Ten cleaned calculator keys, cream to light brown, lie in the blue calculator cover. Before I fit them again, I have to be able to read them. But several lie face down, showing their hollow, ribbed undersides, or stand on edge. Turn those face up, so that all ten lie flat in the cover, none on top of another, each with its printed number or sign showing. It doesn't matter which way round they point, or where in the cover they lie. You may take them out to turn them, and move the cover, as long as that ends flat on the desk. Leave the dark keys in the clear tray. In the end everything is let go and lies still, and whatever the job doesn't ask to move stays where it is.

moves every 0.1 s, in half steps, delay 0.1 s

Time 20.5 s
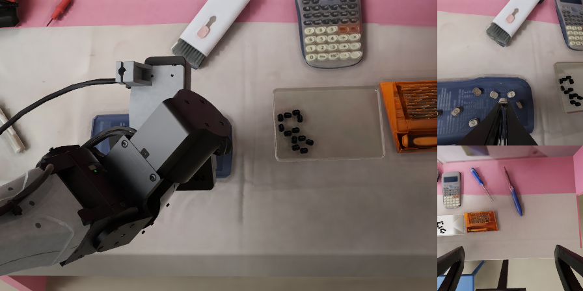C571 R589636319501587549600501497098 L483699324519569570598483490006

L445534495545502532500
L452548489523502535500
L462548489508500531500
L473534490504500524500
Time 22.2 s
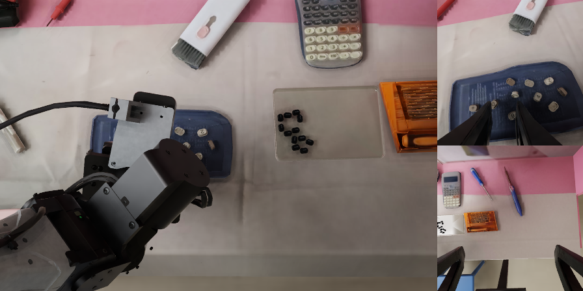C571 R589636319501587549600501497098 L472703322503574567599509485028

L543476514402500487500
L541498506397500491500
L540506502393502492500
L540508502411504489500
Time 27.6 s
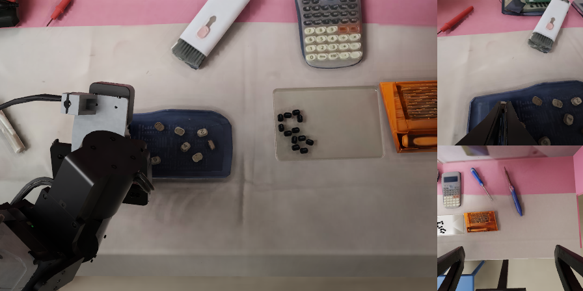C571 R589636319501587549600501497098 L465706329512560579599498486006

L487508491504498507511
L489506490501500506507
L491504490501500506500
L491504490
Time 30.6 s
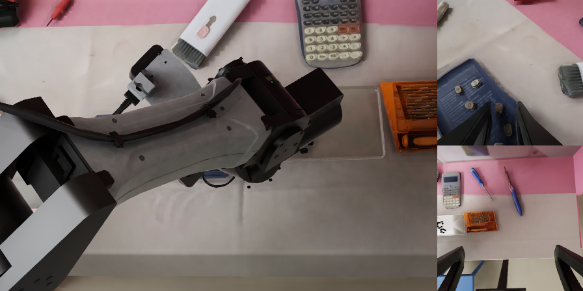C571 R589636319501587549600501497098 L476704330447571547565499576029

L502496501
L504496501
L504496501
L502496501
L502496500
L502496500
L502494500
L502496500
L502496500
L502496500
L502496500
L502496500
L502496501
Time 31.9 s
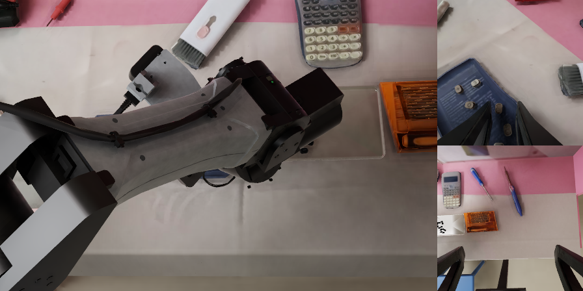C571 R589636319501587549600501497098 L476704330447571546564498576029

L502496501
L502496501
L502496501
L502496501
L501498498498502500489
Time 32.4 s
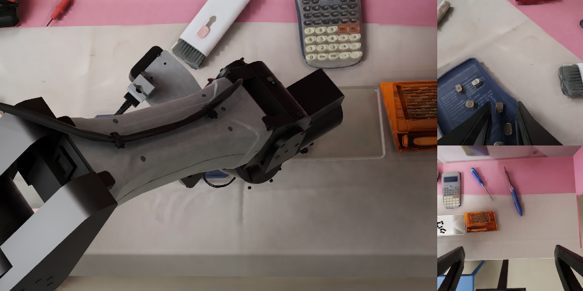C571 R589636319501587549600501497098 L476704330447571546564498577029

L498500492496500501489
L498506490494500501494
L498512492495500503500
L499514494
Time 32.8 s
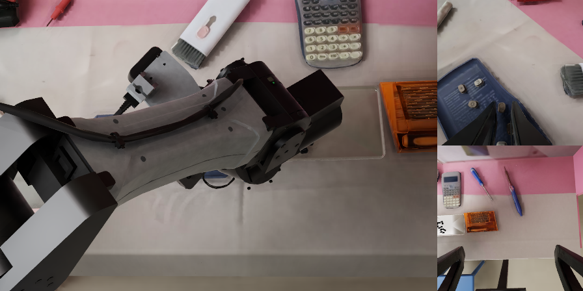C571 R589636319501587549600501497098 L476704330446571546564499577018

L499518494495500503500
L499518494495500503500
L499516494
L499516494497500503500
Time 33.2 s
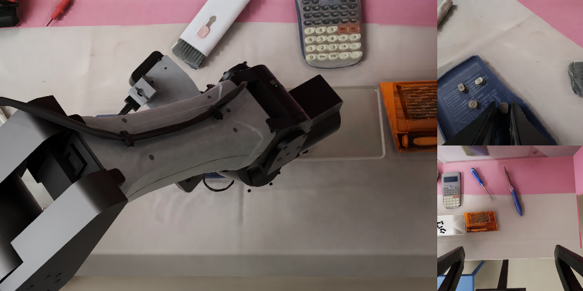C571 R589636319501587549600501497098 L475707329444570544564503577018

L499516494497500503500
L499520494495500503500
L496524493493500506500
L500500500500500500500
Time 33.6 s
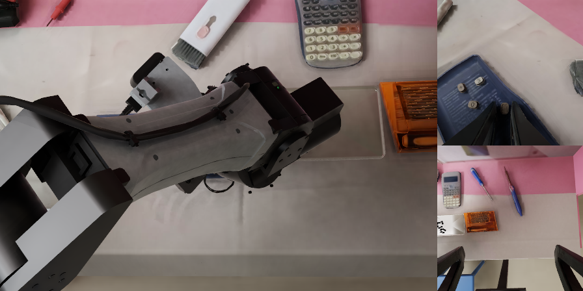C571 R589636319501587549600501497098 L475707329444570544564503577018

hold
hold
hold
L500502500500500500487
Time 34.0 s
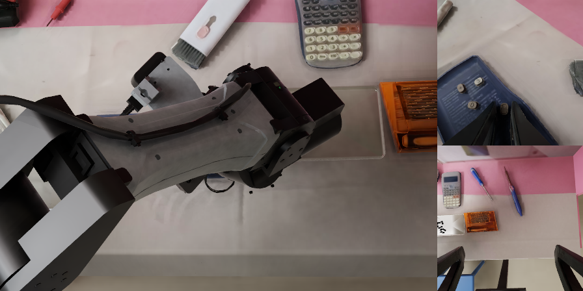C571 R589636319501587549600501497098 L475707329443569545564503576018

L500500500500500500487
hold
hold
hold
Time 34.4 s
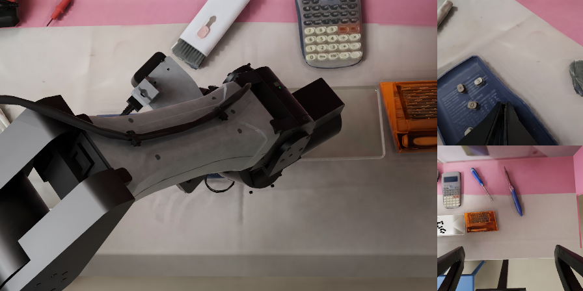C571 R589636319501587549600501497098 L475707329443569545564503576006

hold
L505472503504500493500
L512444507511500485500
L510446506505514478500
L509448504498530476500
L499464494476566479500
L490480486459598485500
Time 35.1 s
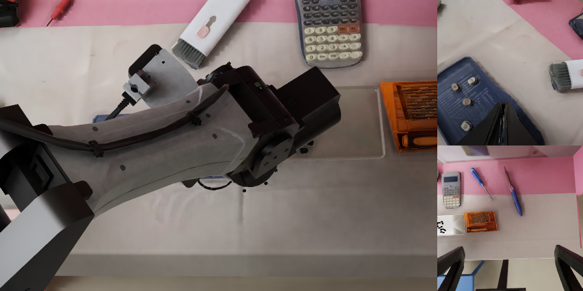C571 R589636319501587549600501497098 L478702330457574552570491571006

L484490484443620496500
L487494481437634503500
L500504477432644509500
L512510474432648509500
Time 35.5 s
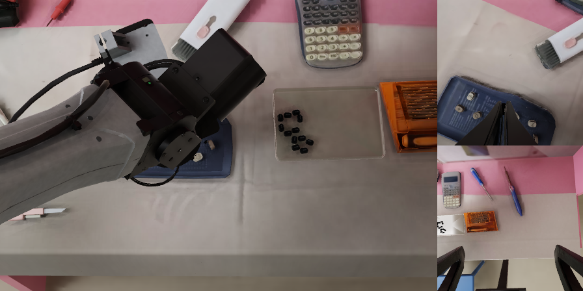C571 R589636319501587549600501497098 L475701331488589544595497532006

L521504476433648513500
L535496491437646512500
L536498495441644521500
L529500499447642526500
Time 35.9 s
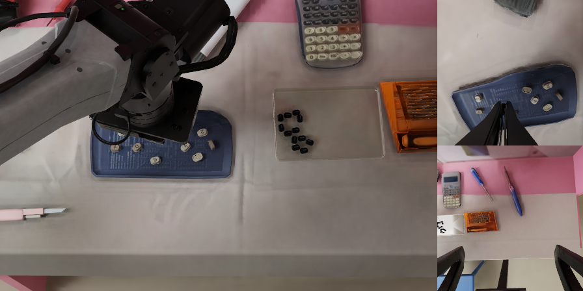C571 R589636319501587549600501497098 L475702327495599508593508465006

L526498504456638532500
L520500507462636538500
L518506506472620536500
L509514510480600534500
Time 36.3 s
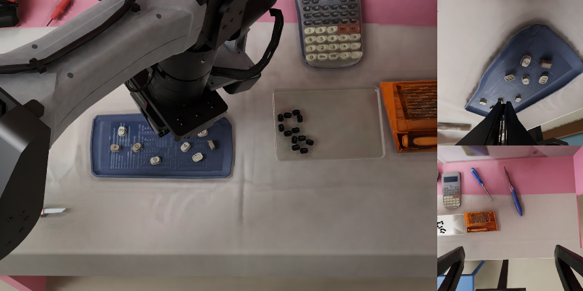C571 R589636319501587549600501497098 L478702326473596489551504414006

L497518511486568526500
L492520510491546521500
L494516508495528514500
L495510505496520509500
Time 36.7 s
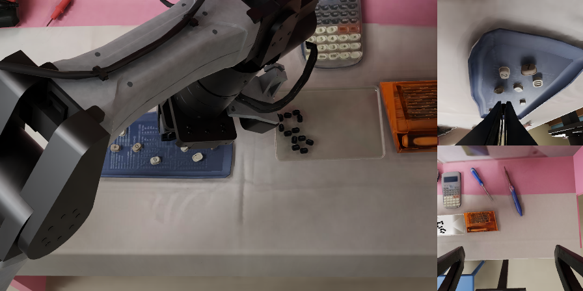C571 R589636319501587549600501497098 L478705326457590492519501402006

L499504504497512505511
L501502504499510502511
L500500502499508502507
L500500502498506500500
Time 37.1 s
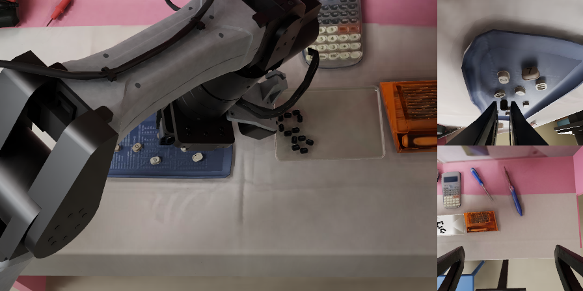C571 R589636319501587549600501497098 L477706326454589494515501401016

hold
hold
L505480505503506495500
L510458508508504492500
L511444510512504489500
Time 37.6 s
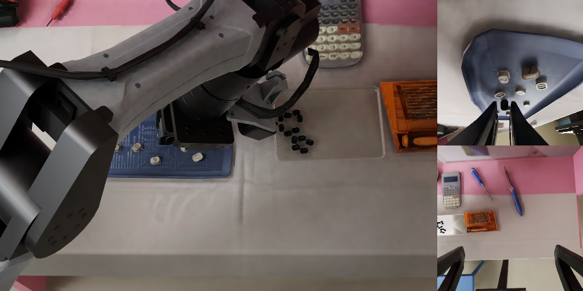C571 R589636319501587549600501497098 L477706326454589494514500401016

L513432511515504484500
L511434512515504469513
L508442508514504457513
L500460500511506429506
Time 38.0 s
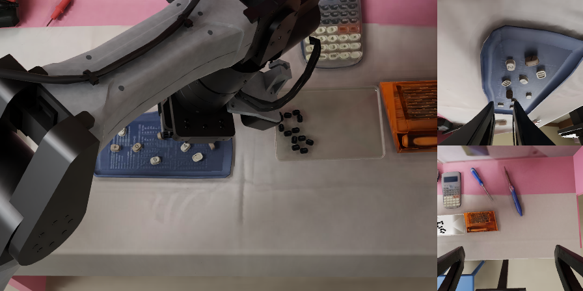C571 R589636319501587549600501497098 L479701328462592500513506401025

L492478494509510405500
L486478487506514391500
L492474477504520386500
L504480468506526383500
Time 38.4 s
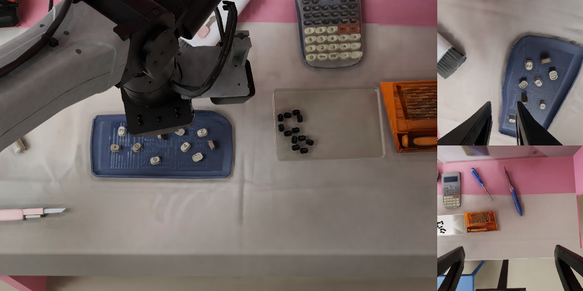C571 R589636319501587549600501497098 L478699333510598515518513403028

L512486458505530381500
L517494451501530399500
L519498446495528415500
L522498449491524438500
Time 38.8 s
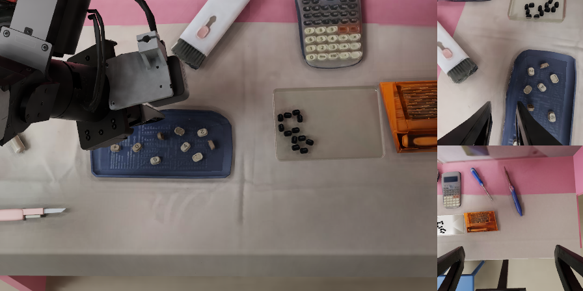C571 R589636319501587549600501497098 L476701333561576521519512403028

L517504454487518458500
L511512462487514474500
L504514468488510484500
L500506477491506488500
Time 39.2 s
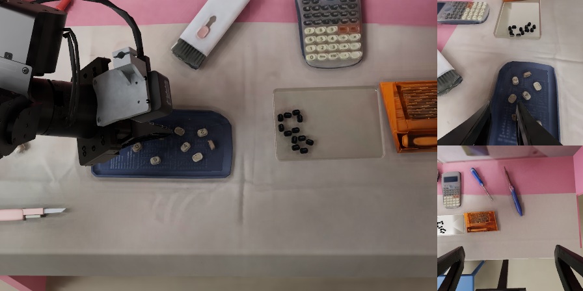C571 R589636319501587549600501497098 L479703329576564514514505401028

L500502484496504491500
L499500486496504493500
L499502486496504493500
L499502486497504495500
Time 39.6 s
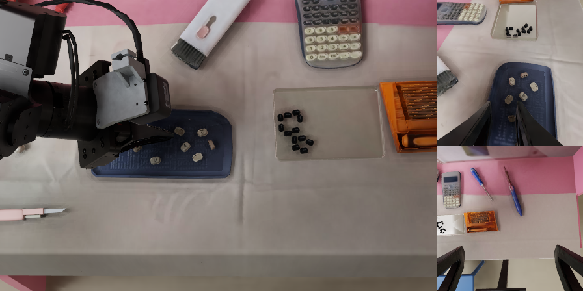C571 R589636319501587549600501497098 L479703328577563513513505401028

L499502486497504495500
L497500486497502495500
L497500486497502495500
L497500486497502495500
L497500486497504495500
L497500486497502495500
L500500490499502494500
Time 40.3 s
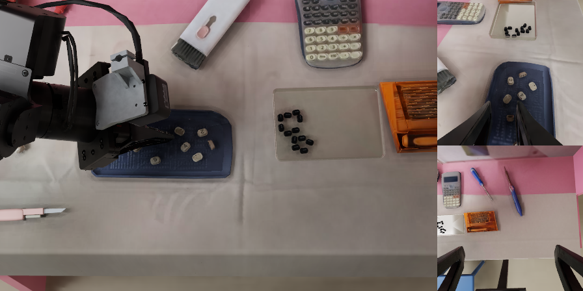C571 R589636319501587549600501497098 L479703328577562513513504401028

L500500490
L500498492
L500498492
L500498492
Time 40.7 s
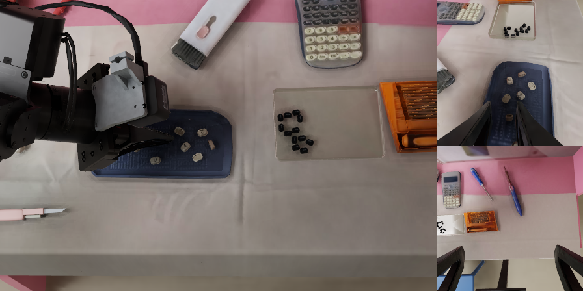C571 R589636319501587549600501497098 L479703328578562512513504401028

L500498492
L499498494
L499496496
hold
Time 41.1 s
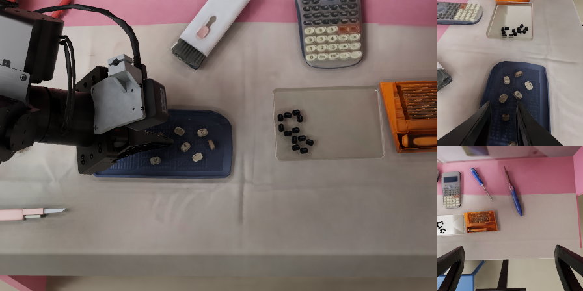C571 R589636319501587549600501497098 L479703327579561511513502401028

hold
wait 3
L500496502
L495498505503498503489
L490500509502496510489
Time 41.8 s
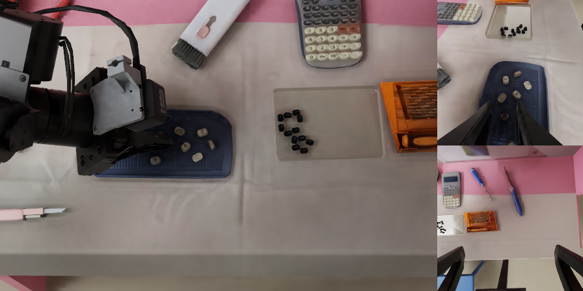C571 R589636319501587549600501497098 L479703326579561511512502401026

L488502509502494510495
L490504509504496509500
L492506508504496507500
L493506506501498506500
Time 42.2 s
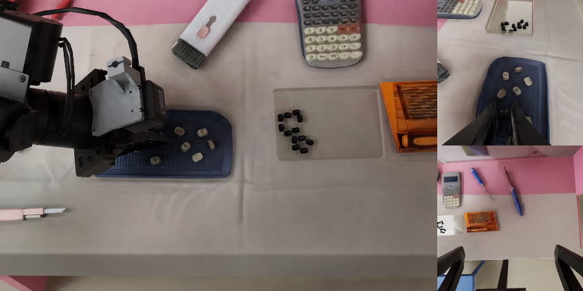C571 R589636319501587549600501497098 L478705326577563511514501401018

L495512503500498506500
L494516501498498507500
L494518501498498507500
L494524500496498507500
L493530498494498508500
L495530497494498508500
L495530497494498508500
